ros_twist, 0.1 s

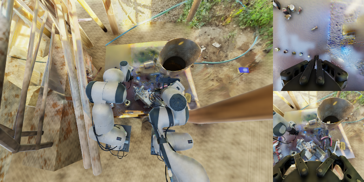R 347 -150 397, 49 0 -87, 2 -100 1, 89. L 574 182 16, 0 -1 -100, 20 -98 1, 7. Camera 65 -9 1125, 33 7 -94, 10 -99 -4

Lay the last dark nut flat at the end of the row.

right_twist: {linear: {x: 0.000, y: 0.000, z: 0.000}, angular: {x: 0.00, y: 0.00, z: 0.00}}
right_gripper: {position: 0.089}
left_twist: {linear: {x: 0.002, y: 0.001, z: -0.005}, angular: {x: 0.00, y: 0.00, z: 0.00}}
left_gripper: {position: 0.000}
